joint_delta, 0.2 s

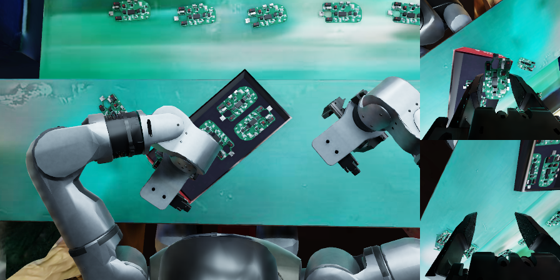R joints -110 -88 112 -8 21 -17 71, 224 -201 132, -11 13 -99, 77 64 0, 65. L joints -110 46 -99 -18 -7 -45 -87, 173 98 121, -6 31 -95, 56 80 23, 43. Camera 154 -2 849, 8 4 -100, 0 -100 -4

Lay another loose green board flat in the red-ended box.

R500500500500500500500501 L479457487515504493511489
